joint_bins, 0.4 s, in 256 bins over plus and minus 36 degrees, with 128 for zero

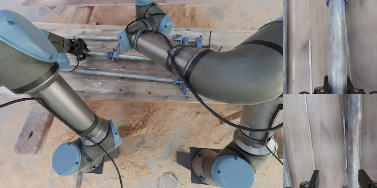R joints -50 -124 -81 -61 91 134, 627 63 101, 4 4 -100, -100 7 -4, 64. L joints -54 -116 -114 -29 62 130, 618 427 34, 39 -31 -87, -91 5 -42, 26. Camera 67 -1 758, 36 7 -93, 8 -100 -4

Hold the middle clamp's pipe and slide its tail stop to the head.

153 97 171 137 149 154 187 128 128 128 128 128 128 1
